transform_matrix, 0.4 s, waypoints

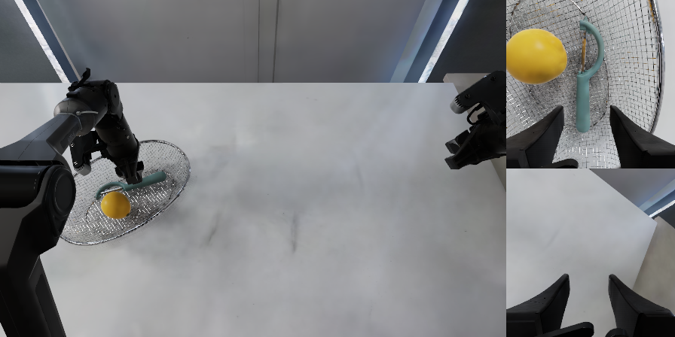R 377 -334 241, 57 6 -82, 48 -83 27, 46. L 420 307 74, 0 1 -100, 92 39 1, 53. Camera -22 32 714, 57 1 -82, 1 -100 0
right matrix: 0.670 0.480 0.567 0.377 0.550 -0.833 0.055 -0.334 0.498 0.275 -0.822 0.241; gripper: 0.046
left matrix: -0.392 0.920 0.004 0.420 0.920 0.392 0.008 0.307 0.006 0.007 -1.000 0.074; gripper: 0.053

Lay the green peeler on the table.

right matrix: 0.690 0.472 0.549 0.374 0.539 -0.841 0.046 -0.357 0.484 0.264 -0.834 0.245
left matrix: -0.375 0.927 0.000 0.418 0.927 0.375 0.010 0.300 0.009 0.004 -1.000 0.066; gripper: 0.054
